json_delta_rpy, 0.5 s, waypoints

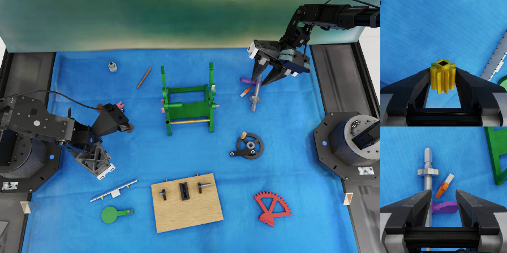R 199 -221 83, -36 40 -84, 22 91 35, 31. L -19 246 65, 0 -1 -100, -78 -63 1, 27. Camera -207 3 771, 36 -1 -93, -3 -100 0

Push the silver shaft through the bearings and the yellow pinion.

{"right": {"position": {"x": 4.7, "y": -18.8, "z": -20.5}, "rotation": {"roll": -5.3, "pitch": -2.3, "yaw": -0.8}}, "left": {"grip": 0.23}}
